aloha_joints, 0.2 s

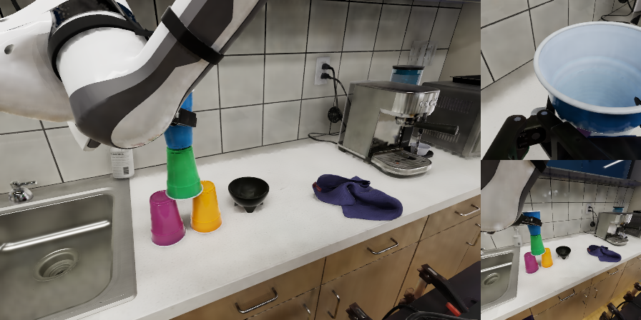R joints 22 25 27 -106 -77 96 -54, 593 268 295, 62 -67 -41, -73 -68 0, 73. Camera 46 371 451, 82 -38 -43, -42 -91 -1
[0.377, 0.432, 0.465, -1.852, -1.346, 1.680, -0.940, 0.84]

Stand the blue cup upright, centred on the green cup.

[0.380, 0.448, 0.459, -1.849, -1.368, 1.690, -0.927, 0.84]
